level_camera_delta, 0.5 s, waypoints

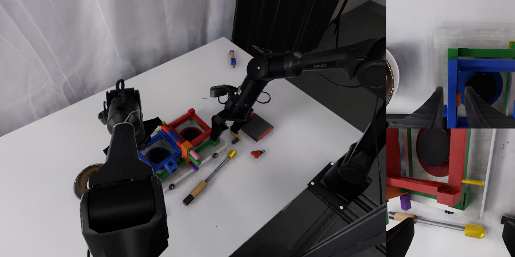R 96 611 456, -36 90 -24, 69 44 58, 98. L -159 589 382, -8 99 13, 77 -3 64, 23. Camera 697, 0 79 61, 100 0 0

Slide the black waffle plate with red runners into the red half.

R610527576526496460501 L500500500500500500499
